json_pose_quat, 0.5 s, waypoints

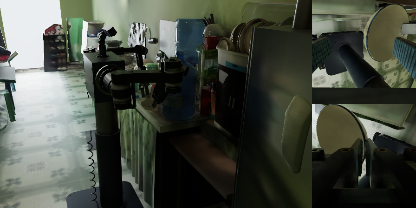R 325 8 248, -13 50 -85, 25 -82 -52, 4. L 310 140 269, -1 -48 -88, 1 -88 48, 83. Camera -332 -1656 908, 35 87 -34, 93 -37 0
{"right": {"position": [0.325, 0.008, 0.248], "rotation": [0.268, -0.953, -0.141, 0.028], "gripper": 0.004}, "left": {"position": [0.310, 0.140, 0.269], "rotation": [0.246, 0.969, 0.002, -0.007], "gripper": 0.083}}

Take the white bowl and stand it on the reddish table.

{"right": {"position": [0.430, -0.076, 0.209], "rotation": [0.308, -0.951, -0.002, 0.005], "gripper": 0.000}, "left": {"position": [0.311, 0.142, 0.273], "rotation": [0.246, 0.969, 0.003, -0.007], "gripper": 0.084}}
